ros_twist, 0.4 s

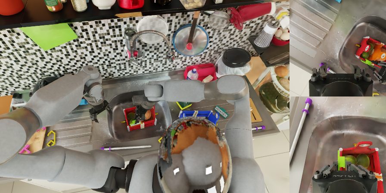R 362 196 117, -15 34 -93, 93 37 -2, 19. L 276 335 303, 0 0 -100, 73 -68 0, 64. Camera -108 80 1127, 54 7 -84, 12 -99 0

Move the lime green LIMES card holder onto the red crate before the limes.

right_twist: {linear: {x: -0.003, y: -0.001, z: -0.070}, angular: {x: -0.02, y: 0.00, z: 0.02}}
right_gripper: {position: 0.008}
left_twist: {linear: {x: 0.000, y: 0.000, z: 0.000}, angular: {x: 0.00, y: 0.00, z: 0.00}}
left_gripper: {position: 0.064}
